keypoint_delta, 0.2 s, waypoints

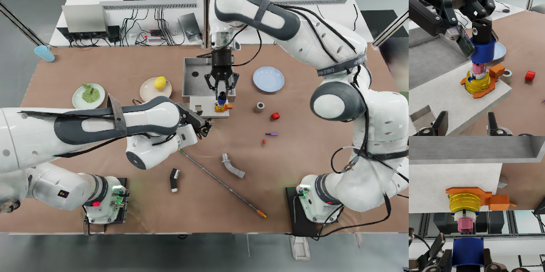R 67 598 394, 3 59 -81, 100 0 4, 34. L -3 646 327, 53 53 66, 78 0 -63, 42. Camera 937, -1 94 35, 100 1 0

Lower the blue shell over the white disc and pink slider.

R498500502530504504462504501 L500500500497500503504500497
